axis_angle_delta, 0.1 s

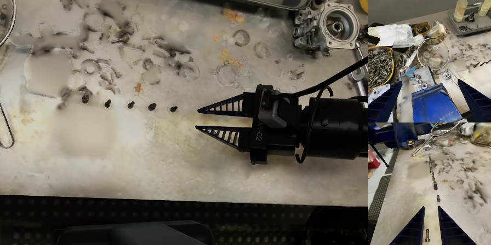R 241 -12 46, 13 88 -46, 97 -20 -11, 26. L 242 422 228, 76 -30 -58, -38 -93 -2, 103. Camera 156 199 716, 11 -26 -96, -3 -97 26

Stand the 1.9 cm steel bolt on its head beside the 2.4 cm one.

right position: -0.5 -0.6 -0.1; rotation: -0.85 0.24 0.47 5.1; gripper: 2.6
